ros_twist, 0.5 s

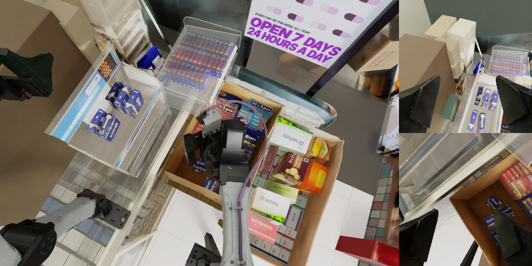R 329 4 499, 27 74 -61, 78 -54 -31, 87. L 256 315 875, 94 33 -8, 34 -94 0, 87. Camera 159 -87 1228, 27 13 -95, 43 -90 0

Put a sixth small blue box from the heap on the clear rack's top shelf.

right_twist: {linear: {x: -0.012, y: -0.059, z: -0.115}, angular: {x: -0.26, y: 0.27, z: -0.30}}
right_gripper: {position: 0.087}
left_twist: {linear: {x: 0.000, y: 0.000, z: 0.000}, angular: {x: 0.00, y: 0.00, z: 0.00}}
left_gripper: {position: 0.087}
